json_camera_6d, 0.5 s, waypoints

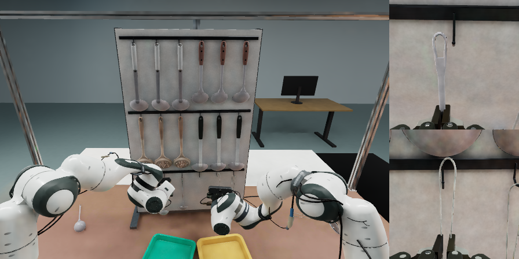R 137 349 1264, 7 -23 97, 100 3 -6, 10. L -185 361 1240, -5 13 99, 100 -3 6, 6. Camera 1057, 0 -92 -38
{"right": {"position": [0.137, 0.349, 1.264], "rotation": [0.017, -0.973, -0.229, 0.998, 0.032, -0.061], "gripper": 0.010}, "left": {"position": [-0.185, 0.361, 1.240], "rotation": [-0.034, -0.991, 0.132, 0.998, -0.026, 0.058], "gripper": 0.006}}

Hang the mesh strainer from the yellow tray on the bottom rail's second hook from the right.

{"right": {"position": [0.131, 0.353, 1.283], "rotation": [0.019, -0.972, -0.235, 0.997, 0.035, -0.064], "gripper": 0.000}, "left": {"position": [-0.185, 0.361, 1.241], "rotation": [-0.034, -0.991, 0.132, 0.998, -0.027, 0.058], "gripper": 0.000}}
